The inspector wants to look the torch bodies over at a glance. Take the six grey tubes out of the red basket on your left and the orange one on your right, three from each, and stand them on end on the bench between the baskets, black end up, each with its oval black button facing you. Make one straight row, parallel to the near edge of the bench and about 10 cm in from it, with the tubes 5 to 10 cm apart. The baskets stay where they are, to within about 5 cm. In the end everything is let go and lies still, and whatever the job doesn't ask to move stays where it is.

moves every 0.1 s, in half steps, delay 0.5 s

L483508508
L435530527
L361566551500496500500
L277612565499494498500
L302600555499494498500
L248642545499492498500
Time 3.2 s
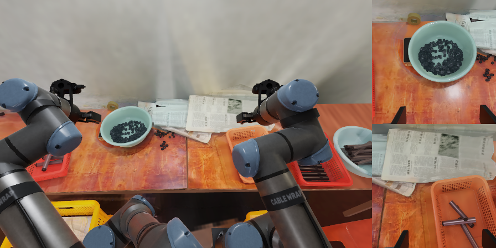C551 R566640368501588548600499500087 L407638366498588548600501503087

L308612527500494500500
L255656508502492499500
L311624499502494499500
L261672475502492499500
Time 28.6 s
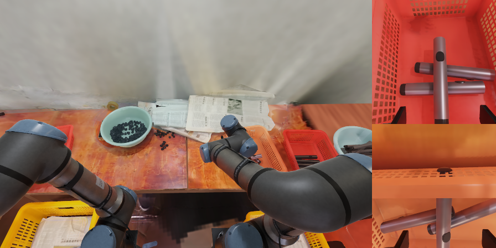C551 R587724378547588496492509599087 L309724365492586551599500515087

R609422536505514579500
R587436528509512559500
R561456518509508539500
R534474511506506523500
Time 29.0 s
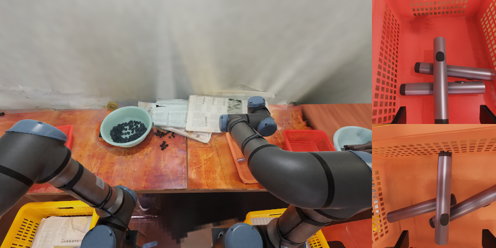C551 R598718382510596474491527596087 L309724365492586551599500515087

R518488506504502512500
R508494504502502506500
hold
hold
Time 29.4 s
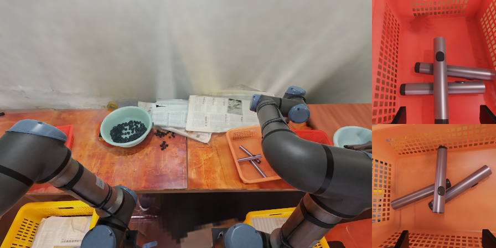C551 R609710386481595474488524596087 L309724365492586551599500515087

hold
hold
hold
hold
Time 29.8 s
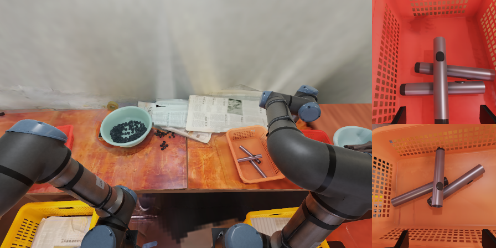C551 R612707387474594477488521597087 L309724365492586551599500515087

R492506499499498496500
R472520494495496484500
R446540484492492468500
R420558475490490446500
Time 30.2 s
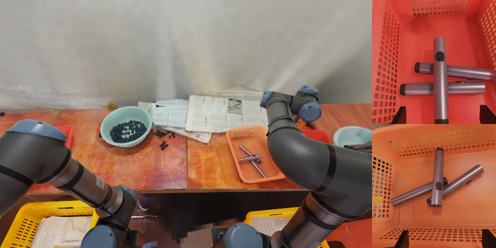C551 R612707387473593477488521597087 L309724365492586551599500515087

R401570467496488428500
R393576460505486414500
R395574459518486405500
R403564460534486403500
R415548466547486408500
R429534473554486420500
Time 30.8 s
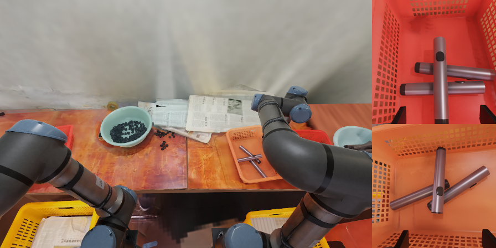C551 R605713385488595473489526596087 L309724365492586551599500515087

R444520478554486436500
R460510486545490454500
R477502490531492472500
R488500494520496484500
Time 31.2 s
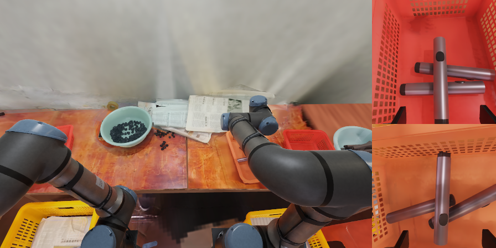C551 R592722380527594480493523597087 L309724365492586551599500515087

R496498498511498491500
R499498498506498495500
hold
hold
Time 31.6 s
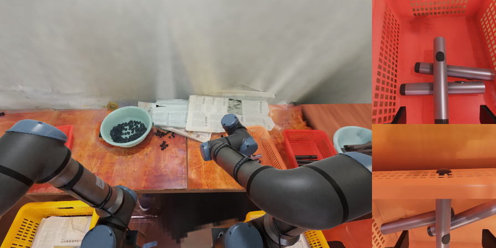C551 R585724378551586501492504600087 L309724365492586551599500515087

hold
hold
hold
hold
